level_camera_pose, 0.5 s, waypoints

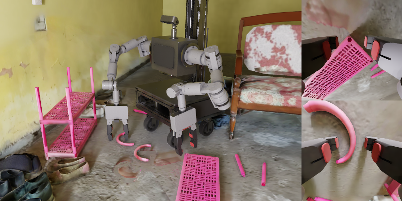R -263 1025 1919, 0 100 0, -100 0 -2, 106. L 244 926 1579, 14 99 5, 85 -15 50, 106. Camera 1042, 0 34 94, 100 0 0
R434756730500600500400500498106 L561732645514599505585485550106

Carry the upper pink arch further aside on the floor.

R434756730500600500400500498087
